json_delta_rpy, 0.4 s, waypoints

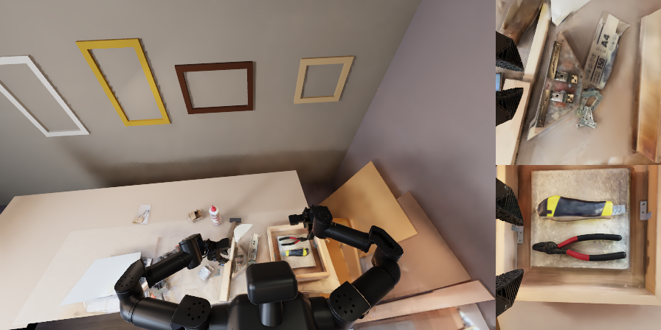R 414 -301 169, 0 -4 -100, 100 2 -1, 56. L 334 184 93, 4 -41 -91, -100 -8 -1, 22. Camera -49 58 1336, 66 -3 -75, -7 -100 -2

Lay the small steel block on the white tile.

{"right": {"position": {"x": -0.1, "y": 0.1, "z": -0.1}, "rotation": {"roll": 0.0, "pitch": 0.0, "yaw": -0.1}, "grip": 0.59}, "left": {"position": {"x": -25.5, "y": 88.0, "z": -27.2}, "rotation": {"roll": -5.3, "pitch": 0.5, "yaw": 15.6}}}
